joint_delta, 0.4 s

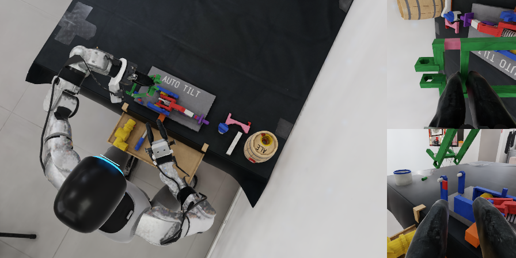R joints -29 -33 80 10 28 -38 -25, 242 46 71, 68 73 5, 73 -68 0, 25. L joints -58 50 -18 39 22 -78 -48, 326 95 187, 22 -80 -56, -9 56 -83, 7. Camera 101 -177 1220, 16 9 -98, 49 -87 0

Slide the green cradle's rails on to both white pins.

R500500500500500500500501 L479484488532527448503493
